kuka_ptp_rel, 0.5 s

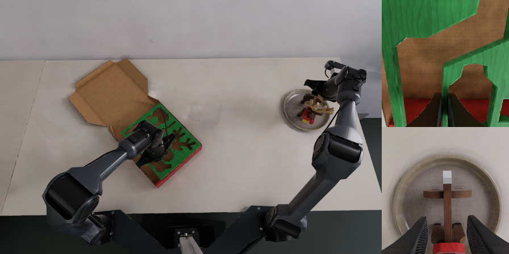R joints -33 124 -109 -1 63 1, 459 -525 132, 27 -13 -95, -45 -89 -1, 39. L joints -39 102 -64 -6 59 -76, 237 99 91, -5 -2 -100, 65 -76 -2, 6. Camera 7 -11 956, 37 -1 -93, -2 -100 0

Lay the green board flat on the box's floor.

R: PTP_REL {A1 -0.18, A2 4.76, A3 -0.64, A4 -0.08, A5 -1.38, A6 -0.18}
R: GRIP(33.6)
L: PTP_REL {A1 2.33, A2 3.13, A3 5.33, A4 -0.68, A5 -8.03, A6 3.31}
L: GRIP(0.0)
